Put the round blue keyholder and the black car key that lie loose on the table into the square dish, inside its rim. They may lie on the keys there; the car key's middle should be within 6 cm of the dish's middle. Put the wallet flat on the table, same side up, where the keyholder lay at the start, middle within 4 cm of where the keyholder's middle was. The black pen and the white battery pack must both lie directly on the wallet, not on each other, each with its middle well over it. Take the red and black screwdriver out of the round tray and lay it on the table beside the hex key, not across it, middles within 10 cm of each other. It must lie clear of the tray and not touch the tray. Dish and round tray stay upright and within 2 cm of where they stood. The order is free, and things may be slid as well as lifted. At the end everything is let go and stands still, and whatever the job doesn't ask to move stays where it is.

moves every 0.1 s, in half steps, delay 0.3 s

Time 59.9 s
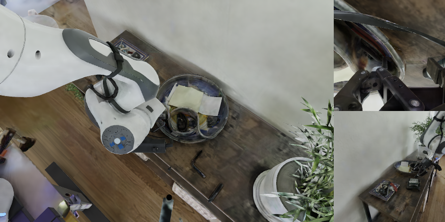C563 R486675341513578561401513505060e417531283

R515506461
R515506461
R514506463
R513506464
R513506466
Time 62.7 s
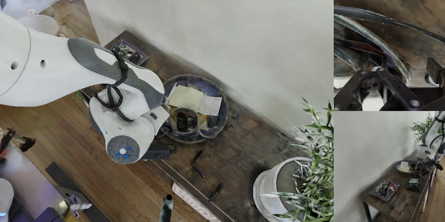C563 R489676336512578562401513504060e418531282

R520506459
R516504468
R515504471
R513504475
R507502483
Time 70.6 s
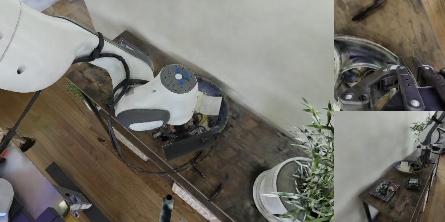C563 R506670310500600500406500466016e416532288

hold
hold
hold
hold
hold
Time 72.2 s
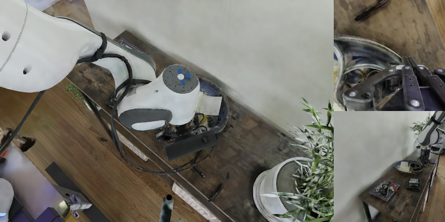C563 R507670310500600500406500466003e417533289

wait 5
R503486488
R506472481
R506442476
R505414478
R521406472499506497498
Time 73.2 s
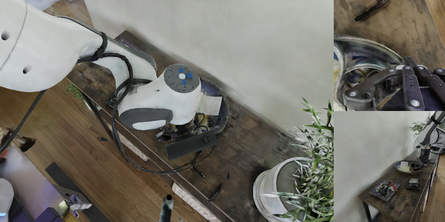C563 R507670310500600500406500466002e416532288

R536408468499514497498
R547434462499530497498
R552462461498542499498
R551488463498548499498
R553504468498552499498
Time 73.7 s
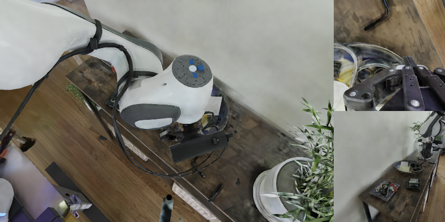C563 R511657305500600501404500471002e413529285

R556518472498554499498
R557526475499556502498
R558534477499556502498
R558540477500556500498
R554548480500556500498
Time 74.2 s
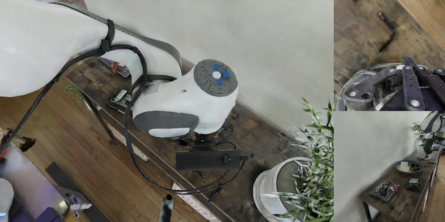C563 R520652297501600500400501500002e416530284

R549552482500556500498
R546558485500556500498
R543560486498556499498
R540564489498556499498
R537562490498554499498
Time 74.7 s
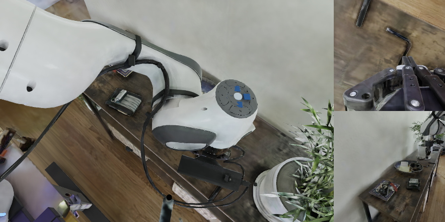C563 R528659292500600501406500534002e423537286

R531548494499540497498
R528544497499526497498
R525540498499514497498
R522538499500510496498
R520536498500508496498
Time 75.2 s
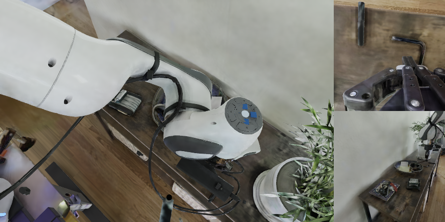C563 R532668290499600500420499560002e429545288

R520530500500506496498
R519528502500506496498
R518528504501504494498
R517530505501504494498
R515534505501504494498
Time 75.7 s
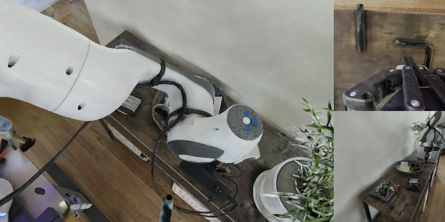C563 R533673289498600500422498563002e431548289

R514532504500504496498
R512532503500504496498
R512530503500504496498
R512528503500504496498
R512526503500504496498
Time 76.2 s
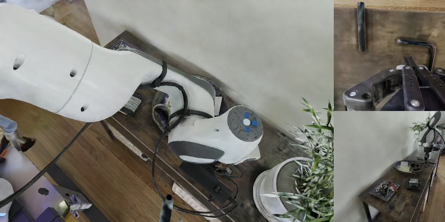C563 R534674289498600500423498563002e432549289

R512526503500504496498
R510524502
R506518501
R504508502
hold
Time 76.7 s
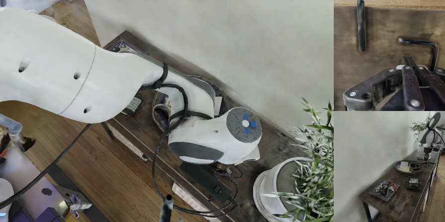C563 R534676289499600500423499564002e432550289

R502494501
R500492500
R500492500
R500492500
R500492500
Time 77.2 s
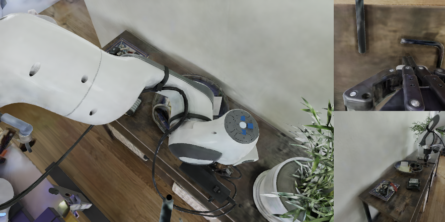C563 R535678289500600500424500565002e433552289

R500494500
R498494499
R497494501
R497496501
R497496501500498500518
R496496500500498500518
R496496500500498500517
R496496500500498500506
R496496500
R496498500
R494500499
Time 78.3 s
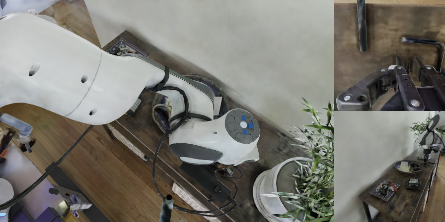C563 R536678289500600500424500565020e433552289

R494500499
R494500499
R494500498
R496500498
R497472497494500499500
R500446496487502499500
R506430470472504499508
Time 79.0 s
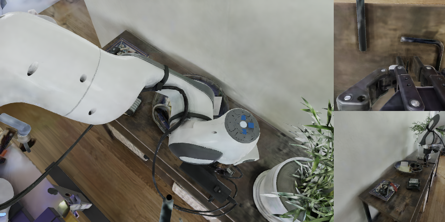C563 R535678289500600500424500565020e433551289

R511426446459508500508
R512450433458510501506
R514476432465512500500
R517496440471510501500
R521506446476510500500
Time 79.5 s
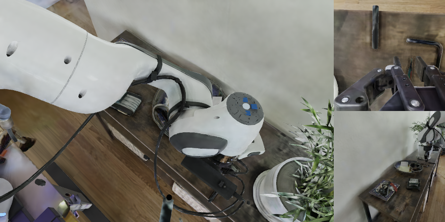C563 R536668285502599488423509563028e430548291

R522510459480508500500
R522512470485508500500
R521512476489506500500
R521512476489506500500
R523512477492506499500
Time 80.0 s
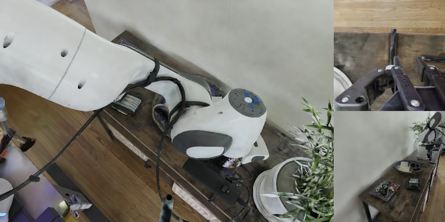C563 R537666276501597476424516563027e430549293

R524512475492506499500
R526512476492504499500
R527510479494504499500
R526508485494504499500
R524508489494504499500
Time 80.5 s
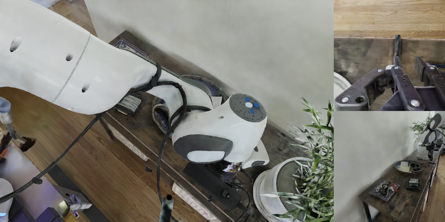C563 R537668273500597475425517564027e430550293

R523506492494502499500
R522506494494502499500
R519506495494502499500
R518506495494502499500
R515502496
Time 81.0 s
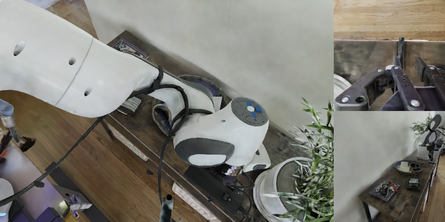C563 R538668271500597474425517564027e431551292

R512498498
R506496501
R502496501
R497496501
R496498500
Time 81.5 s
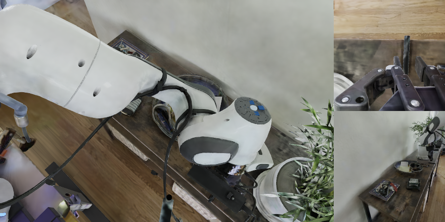C563 R540670270500596472425519564027e433554293

R496498500
R496498500
R496498500
R496498500
R496498500
R496498500
R496498500
R494514499504500500494
R491524496504500500494
R491532496506500501495
R496536500507498499500
R503534503508498497500
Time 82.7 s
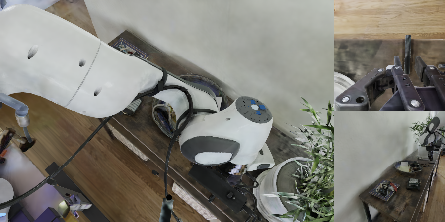C563 R540670270500596471426519564024e433554293

R507534505506496496500
R508532506506496496500
R510532507506496496500
R513534506506496496500
R513530506506496496500
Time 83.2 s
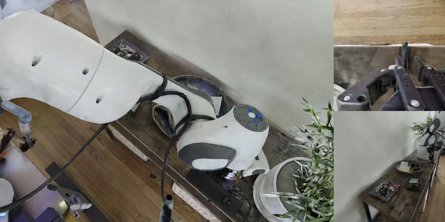C563 R538673268498596472426517565021e434555292

R515526506505496493500
R517520507505496493500
R516516509507496494500
R514514508506496496500
R512514507506496496500
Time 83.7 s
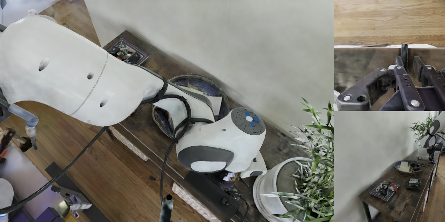C563 R537676268498596472426517565021e434556292

R510514507505496498500
R507510503
R506506502
R504500502
R504500502
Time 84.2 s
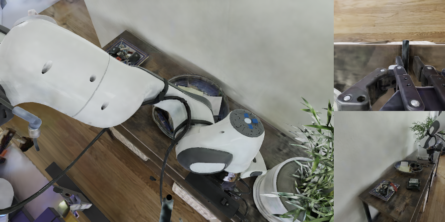C563 R538678269500597474426517565021e435556292

hold
hold
hold
hold
hold
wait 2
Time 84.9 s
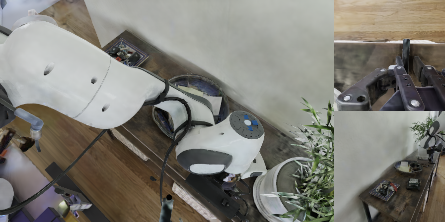C563 R539678269500597475425517564021e435557291

hold
hold
R498500499500500500479
R498500499500500500479
R498500499500500500481
R498498499500500500491
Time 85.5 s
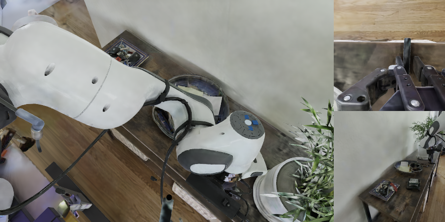C563 R539678269500597475425517564020e435557291

R498498499500500500491
R498498499500500500491
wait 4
R497478503
R495458507
R486424522
R474394535
R449398552
R428416560
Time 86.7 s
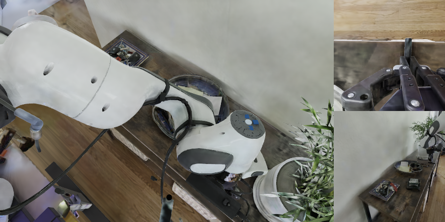C563 R540677270501597475425517564009e434556292

R414438563497504503491
R406462562495506502491
R402476560495506502491
R403482558495506502491
R426486535494506499491
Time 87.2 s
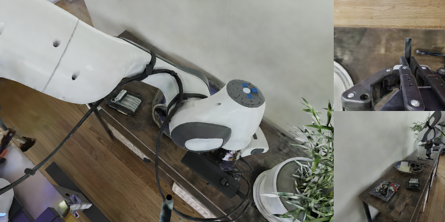C563 R535663281502597477424516563009e427546294

R430486535496502500491
R429486539497500501491
R425488548498496499491
R438488536
R436488542498498499491
